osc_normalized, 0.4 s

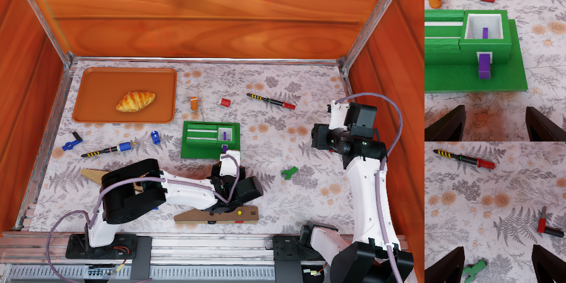R 299 -345 202, 64 0 -76, -1 -100 -1, 60. L 250 -71 62, 83 -9 -54, -9 -100 4, 49. Camera -146 5 957, 48 -2 -88, 0 -100 3

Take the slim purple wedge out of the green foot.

[0.000, 0.000, 0.000, 0.000, 0.000, 0.000, -0.32, 0.047, 0.004, -0.033, 0.001, -0.005, 0.006, -0.06]
